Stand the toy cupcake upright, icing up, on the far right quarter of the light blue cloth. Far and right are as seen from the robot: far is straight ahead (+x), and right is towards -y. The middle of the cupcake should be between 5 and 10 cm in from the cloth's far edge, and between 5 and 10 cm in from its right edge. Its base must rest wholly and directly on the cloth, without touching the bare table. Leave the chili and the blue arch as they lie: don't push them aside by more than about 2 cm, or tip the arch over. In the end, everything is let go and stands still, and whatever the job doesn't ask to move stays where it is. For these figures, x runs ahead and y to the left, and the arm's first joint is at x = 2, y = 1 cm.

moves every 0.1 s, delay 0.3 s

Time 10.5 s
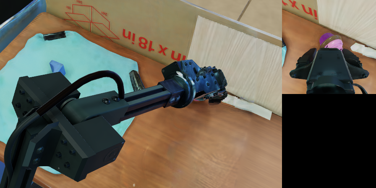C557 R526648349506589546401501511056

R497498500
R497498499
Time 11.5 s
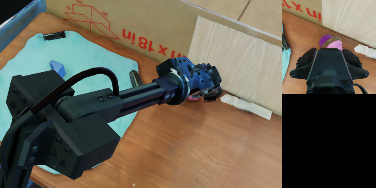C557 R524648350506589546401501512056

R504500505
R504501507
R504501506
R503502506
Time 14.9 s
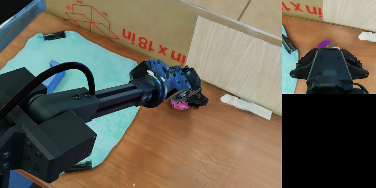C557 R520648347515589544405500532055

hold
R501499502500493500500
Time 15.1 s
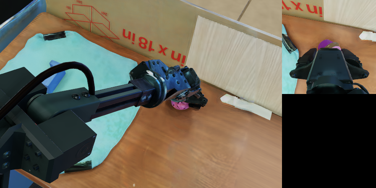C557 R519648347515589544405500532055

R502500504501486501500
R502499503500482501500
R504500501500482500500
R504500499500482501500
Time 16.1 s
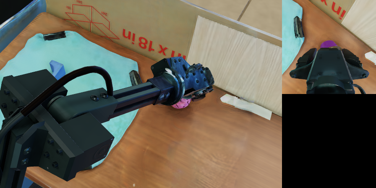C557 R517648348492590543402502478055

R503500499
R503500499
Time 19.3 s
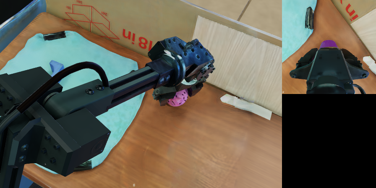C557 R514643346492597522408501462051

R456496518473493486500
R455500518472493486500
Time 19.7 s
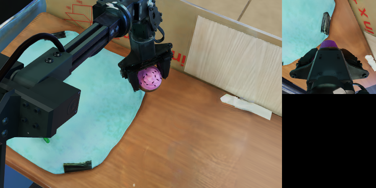C557 R502638350513598484410504456051

R470513511484495492500
R478521508491496496500
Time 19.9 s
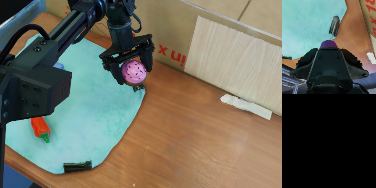C557 R495637352523591465412504453051

R487521502495498499500
R493518499
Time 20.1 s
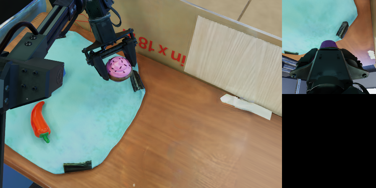C557 R487639355532581451414503449051

R496510498
R497503500
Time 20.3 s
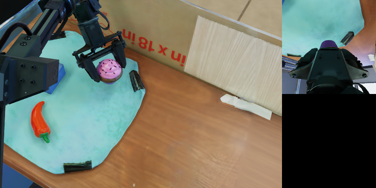C557 R485642355534579449415502447051

R497502500
R498502500
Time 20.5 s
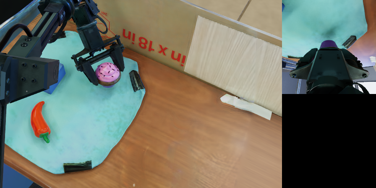C557 R485644355534579448415502448051

R498502500
R498501501
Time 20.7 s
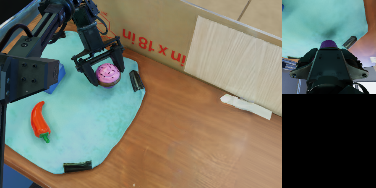C557 R485645355534578448415502448051

hold
hold
R500504500500500499500
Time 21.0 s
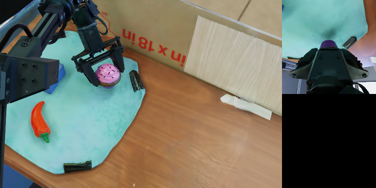C557 R485645355534579448415502448051

R501507500501500498500
R501507499501500497500
R501506500
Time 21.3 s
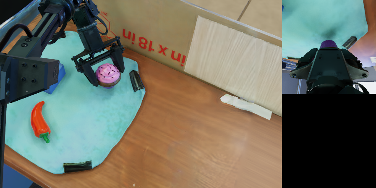C557 R485645355534579448415503448051

R500507500
R499505501
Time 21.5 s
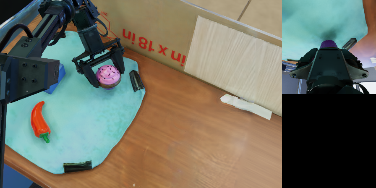C557 R485646355535579449414504449051

R499504500
R500503500
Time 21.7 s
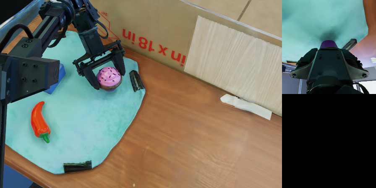C557 R485648355535579449414506449051

R499502501
R499502500
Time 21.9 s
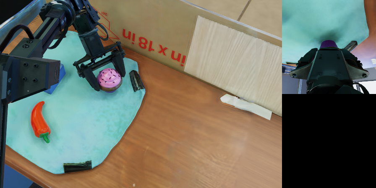C557 R485648355535579449414505449051

R499502500
hold
R499502500
hold
R500501500500500500514
R499501500499500500506
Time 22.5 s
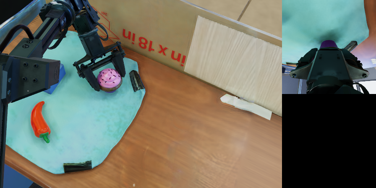C557 R485648355536578449414506449051

R499501500500500500505
hold
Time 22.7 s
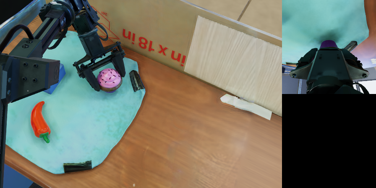C557 R485649355536578449414506449051

R500498501
R501498501
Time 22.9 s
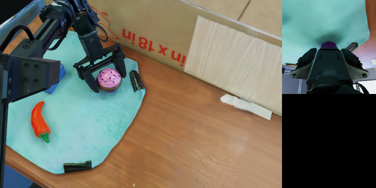C557 R485650355536578449414506448055

R499494503
R497489506501500501500
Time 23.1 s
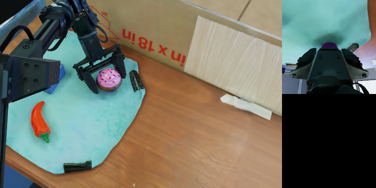C557 R485650355536578449415505448056

R493485510
R490480514501500502500
R488470512
R488463509501499500500
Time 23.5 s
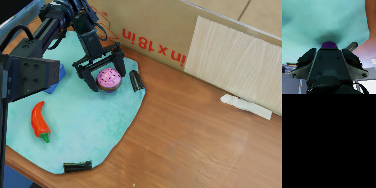C557 R484647356536578449414507450056

R489471501501500500500
R490481493499500501500
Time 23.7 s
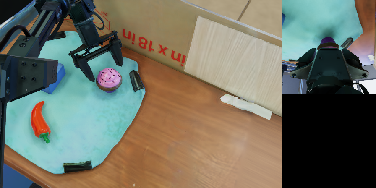C557 R483643358536578449414507450056

R494488493
R497494497
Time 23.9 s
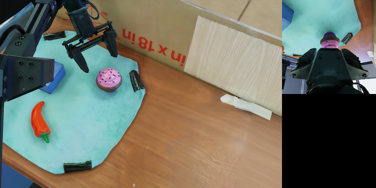C557 R480636359536578449414507449056

R499498499
R499498499
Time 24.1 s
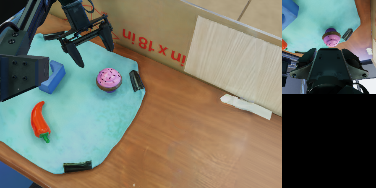C557 R479634358536578449414507449056

hold
R499498499
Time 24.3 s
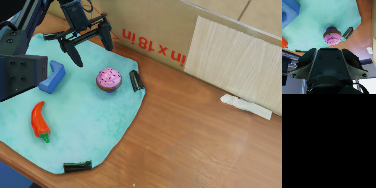C557 R479633358536578449414507449056

hold
hold
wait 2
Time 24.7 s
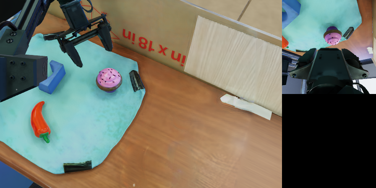C557 R479633358536578449414506449056

hold
hold
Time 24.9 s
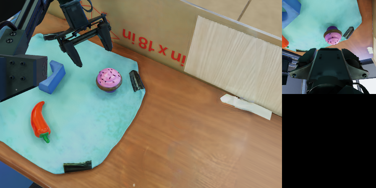C557 R479633358536578449414506450056

hold
hold
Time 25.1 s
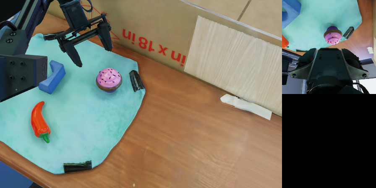C557 R479633358536578449414506450056

hold
hold
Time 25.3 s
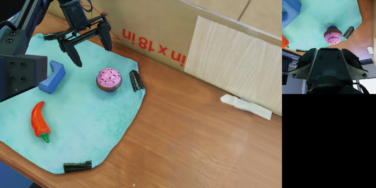C557 R479633358536578449414506450056

hold
hold
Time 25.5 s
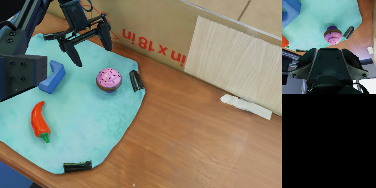C557 R479633358536578449414506450056

hold
hold
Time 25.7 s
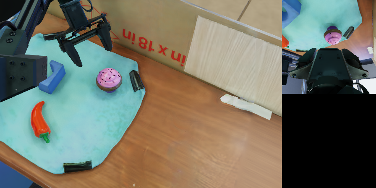C557 R479633358536578449414506450056

hold
hold
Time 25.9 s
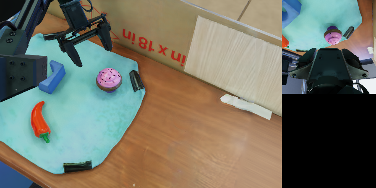C557 R479633358536578449414506450056

done
